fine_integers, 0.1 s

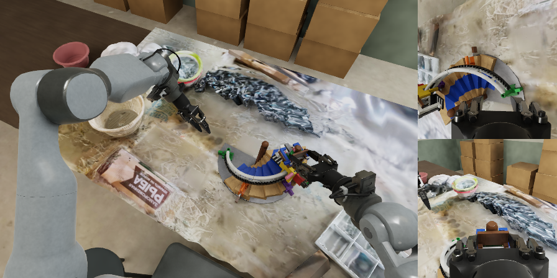R 582 -129 281, 59 64 -49, 73 -69 -1, 54. L 579 195 202, -2 -60 -80, 20 78 -59, 51. Camera 135 -39 949, 47 23 -85, 44 -90 0
58175,-12867,28087,-22128,-9490,-12877,5383,57913,19548,20154,3081,29190,-9833,5121

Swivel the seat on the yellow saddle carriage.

57557,-12387,28159,-23582,-7342,-13874,1309,57911,19547,20151,3087,29190,-9825,5206
